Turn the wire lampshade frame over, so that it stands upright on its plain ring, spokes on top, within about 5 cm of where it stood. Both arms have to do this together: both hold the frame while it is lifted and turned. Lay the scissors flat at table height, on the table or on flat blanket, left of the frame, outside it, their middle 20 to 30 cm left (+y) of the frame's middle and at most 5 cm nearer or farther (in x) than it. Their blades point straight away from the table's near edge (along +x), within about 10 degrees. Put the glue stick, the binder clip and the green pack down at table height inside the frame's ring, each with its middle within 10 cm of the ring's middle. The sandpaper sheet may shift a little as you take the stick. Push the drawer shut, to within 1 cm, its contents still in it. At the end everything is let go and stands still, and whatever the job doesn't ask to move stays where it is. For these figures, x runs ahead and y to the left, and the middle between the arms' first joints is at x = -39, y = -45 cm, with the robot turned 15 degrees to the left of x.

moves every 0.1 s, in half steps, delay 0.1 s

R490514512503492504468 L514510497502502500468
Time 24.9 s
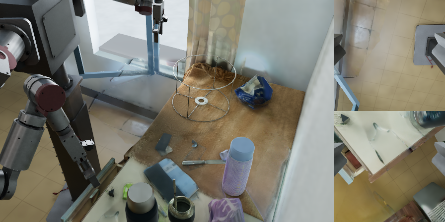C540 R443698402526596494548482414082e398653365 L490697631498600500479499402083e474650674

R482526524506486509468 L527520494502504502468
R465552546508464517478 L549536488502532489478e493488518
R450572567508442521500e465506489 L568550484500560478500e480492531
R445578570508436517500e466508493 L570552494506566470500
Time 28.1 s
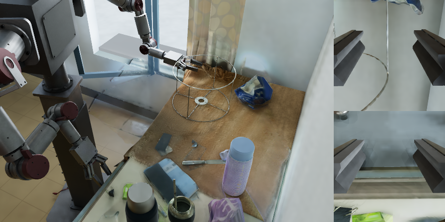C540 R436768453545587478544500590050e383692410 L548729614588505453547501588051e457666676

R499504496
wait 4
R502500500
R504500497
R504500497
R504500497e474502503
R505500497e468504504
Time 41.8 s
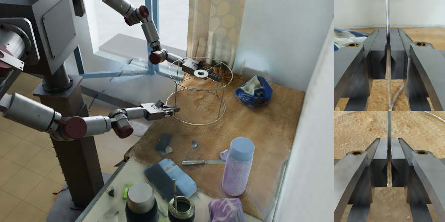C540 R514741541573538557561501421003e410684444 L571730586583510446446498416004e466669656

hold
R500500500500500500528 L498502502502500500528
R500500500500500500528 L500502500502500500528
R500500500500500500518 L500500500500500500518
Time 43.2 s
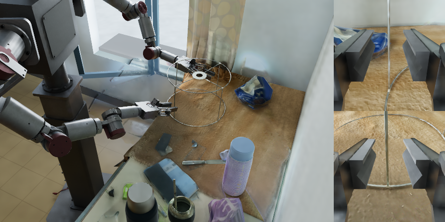C540 R508734533573538557560503420029e397689441 L559728593583510445445499417030e462666669

R467512368511532553500 L382494563502514510500
R468510374506536558500e470490541 L375496550504520518500
R471506377503538555500e509492516 L375494530511532526500
R480500373499534545500 L371496510515544536500
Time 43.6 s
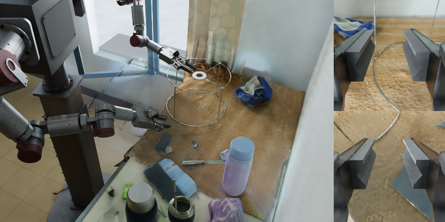C540 R501736506565562543531529410029e383690447 L533727602573519435434493425030e455654688

R482498373501536543500 L379490488519548533500
R483496375500538541500 L385490466520548529500
R483494377498538539500e570492465 L397490444517542523500
R485492377497540535500e575490450 L407488425518540519500
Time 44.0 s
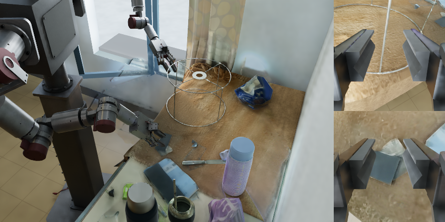C540 R496737478551582526494534406029e392687448 L506726597539543418416481450030e455634699

R489492366494542532500 L416490409518536517500
R486492370497544533500 L426490399516532509500
R486492372495548534500 L434490389516526507500
R486492372491552535500 L439492384516522507500
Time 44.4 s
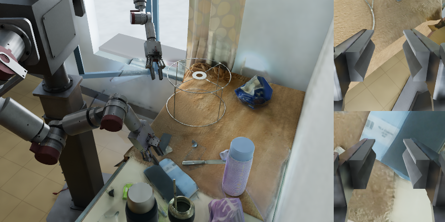C540 R492736451533594510455525414029e408683440 L488725578513557419408476469030e458635696

R486492380488552533500 L436494378513512505500
R487492386486550531500e574452460 L442496375514508497500
R492498420490530520500e548468464 L445500372511502492500
R499500447493512507500 L452492367507496486500
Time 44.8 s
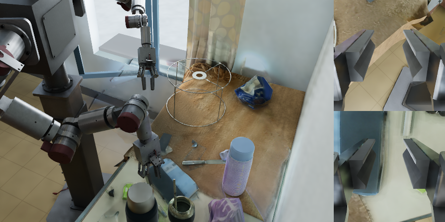C540 R489735428510599494424504436029e422675435 L477725554506567426406478472030e459657682

R499502476496506503500 L454492366507494482500
R499500496 L458492364507492482500
L463492367509490484500
L468490372509490484500
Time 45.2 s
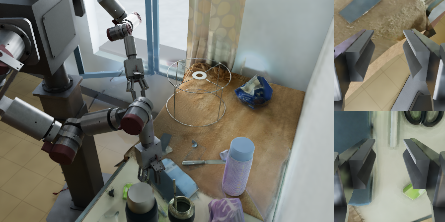C540 R488736423507599492421500438029e424674432 L469726528519572433407491464030e455678651

L476488405504494489500
L483488436501498494500
L494496471
L500496492
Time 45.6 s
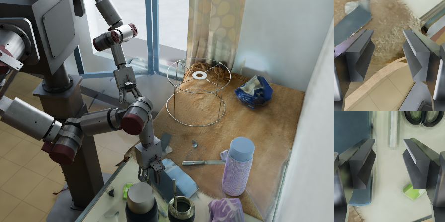C540 R488736423507599492421500438029e424674432 L465726511527573437408499460030e452682628

hold
hold
R500514498
R499526496
R498554492502502500500
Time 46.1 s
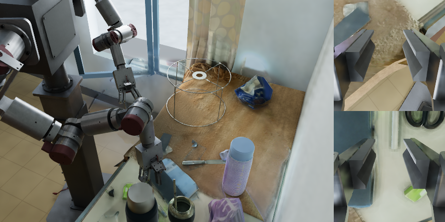C540 R489737423507599491421500438029e424674432 L465725510527572436408499460030e451682627

R496580489
R494572491
R495558495
R498536498
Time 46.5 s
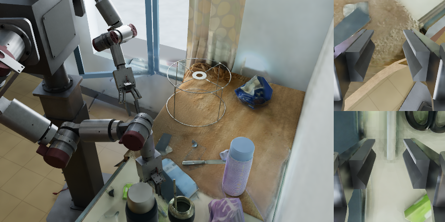C540 R488751420507599492421501439029e420677431 L465725510527572436408499460030e451682627

R498518500
R500508500
hold
hold
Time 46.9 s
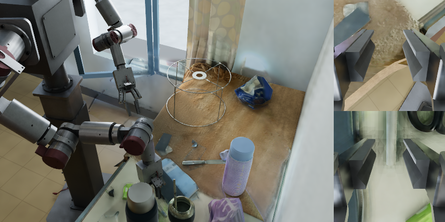C540 R488755420507599492421501439029e419677431 L465725510527572436408499460030e451682627

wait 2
R500502500
R500502500
R500504500
hold
R500502500
R500504500
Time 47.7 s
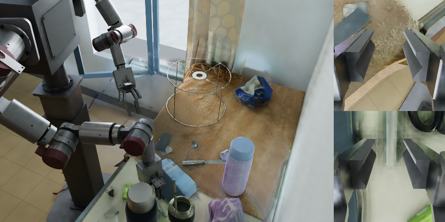C540 R488755420507599492421501439029e419678431 L465725510527572436408499460030e451682627

R500504500
hold
R500502500
R500504500
hold
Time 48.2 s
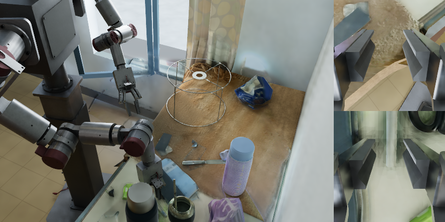C540 R488756420507599492421501439029e419678431 L465725510527572436408499460030e451682627

R500504500
hold
R500502500
R500504500
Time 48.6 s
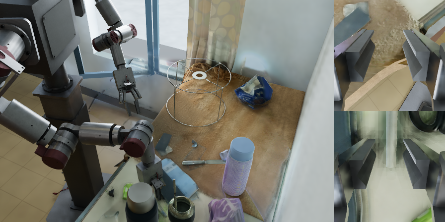C540 R488757420507599492421501439029e419678431 L465725510527572436408499460030e451682627

R500504500
hold
R500504500
R500500500
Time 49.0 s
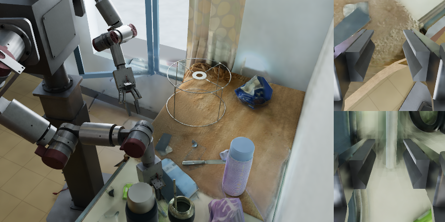C540 R488757420507599492421501439030e419678431 L465725510527572436408499460030e451682627

R500500500
hold
R500500500
R500498500
R498496500
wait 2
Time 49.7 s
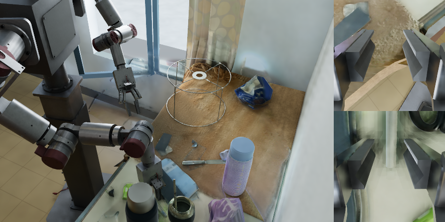C540 R488757420507599492420501439031e419678431 L465725510527572436408499460030e451682627

hold
hold
R500496500500500500470
R500494500500502502470
R502496500500502500483
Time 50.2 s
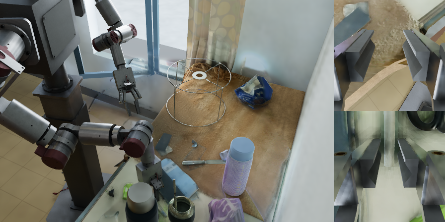C540 R488757420506599492420500440014e419678431 L465725510527572436408499460030e451682627

R502498500500500500492
R498500500500500500492
R502498500500500500492
hold
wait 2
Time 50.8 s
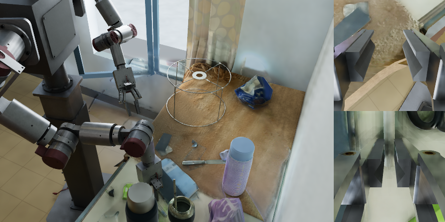C540 R487757420506600492420500440010e419677431 L465725510527572436408499460030e451682627

hold
R500482500
R500464502
R493454544501504496492
R483450587501510494492
R477466617503510493492
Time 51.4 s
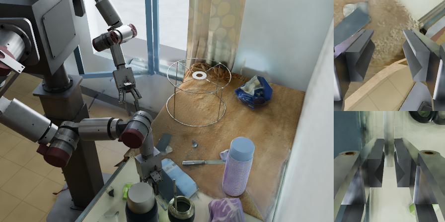C540 R487748426508599492418502443010e419677434 L465725510527572436408499460030e451682627

R475482630503510493492
R474494634502510498492
R475498636502508500492e485494556
R477500635500506500492e496488548
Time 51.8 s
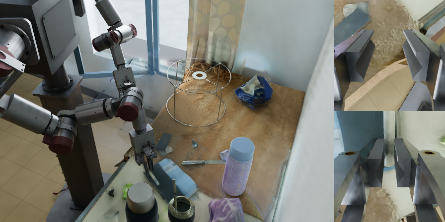C540 R481745452510599492413505452010e414678449 L465725510527572436408499460030e451682627

R477502629498506502492
R479510629499508506492
R480518631500508508492
R487530588e525470521
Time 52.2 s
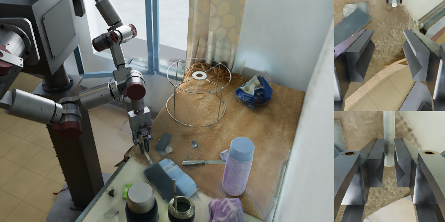C540 R476748479506599491409502459010e414673460 L465725510527572436408499460030e451682627

R497542547500498502492e522488496
R502534512
R500518502
R500508500
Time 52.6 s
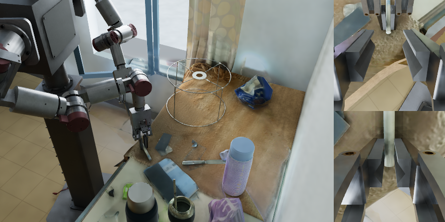C540 R475754488504599491409500459010e417669463 L465725510527572436408499460030e451682627

hold
hold
hold
R500500500500500500526
R500500500500500500526
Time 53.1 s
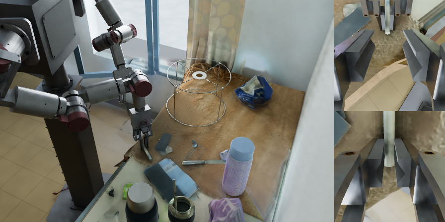C540 R475755489504599491409500459012e418669463 L465725510527572436408499460030e451682627

R500500500500500500519
hold
hold
hold
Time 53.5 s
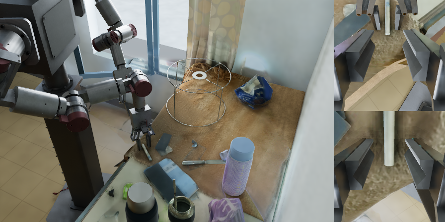C540 R475755489504599491409500459033e417669463 L465725510527572436408499460030e452682626

hold
R500482500
R498464502
R484450471506496499500 L503506495
R471444439514492499500 L504510489
R450468404515494503500e470568402 L510522478
